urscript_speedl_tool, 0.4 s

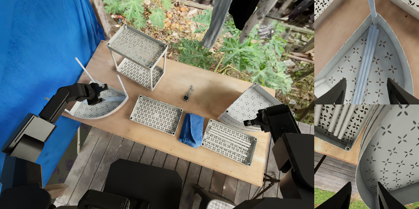R 499 833 199, 21 98 5, -13 -2 99, 35. L -311 894 373, 33 90 28, 31 17 -93, 55. Camera 1026, -1 94 34, 100 1 0

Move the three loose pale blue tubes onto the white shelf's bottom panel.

speedl(in_tool([-0.099, -0.025, 0.032, 0.01, -0.30, -0.07]), a=5) # right
rq_move(165) # right
speedl(in_tool([-0.017, -0.018, 0.019, -0.14, -0.23, 0.13]), a=5) # left
rq_move(114) # left
